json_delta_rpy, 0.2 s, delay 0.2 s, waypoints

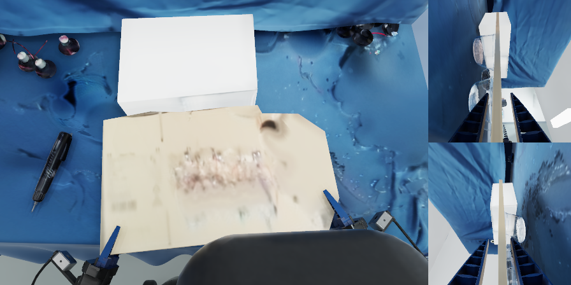R 246 -256 83, 90 43 1, 1 0 -100, 33. L 182 246 82, 93 -38 1, -1 0 100, 34. Camera 144 21 899, 30 -1 -96, -4 -100 0

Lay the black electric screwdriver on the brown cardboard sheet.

{"right": {"position": {"x": -10.9, "y": -22.5, "z": -1.5}, "rotation": {"roll": -0.2, "pitch": 0.3, "yaw": -0.4}}, "left": {"position": {"x": -1.6, "y": 22.6, "z": -1.8}, "rotation": {"roll": 0.2, "pitch": 0.5, "yaw": -0.5}, "grip": 0.34}}
